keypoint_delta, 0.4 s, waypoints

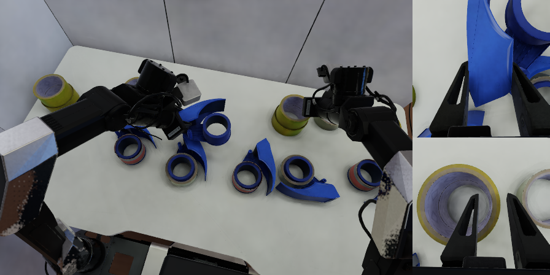R 297 579 378, 0 75 67, 100 0 1, 30. L -57 553 315, 45 81 38, 47 14 -87, 39. Camera 690, 0 91 42, 100 0 0

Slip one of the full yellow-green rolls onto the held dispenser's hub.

R506526497505500501496500501 L500500500482494534518505467
